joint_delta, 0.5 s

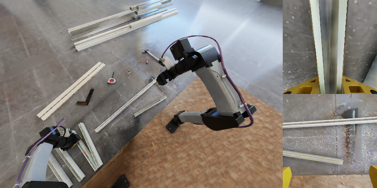R joints -13 77 97 -84 -5 -11, 269 -361 314, 44 -1 -90, -3 -100 0, 92. L joints 5 127 96 -59 0 0, 417 349 28, 0 0 -100, 10 -100 0, 18. Camera 128 -32 729, 32 -30 -90, -68 -74 0

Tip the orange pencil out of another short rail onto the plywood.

R500500500500500500501 L495452624329495491482
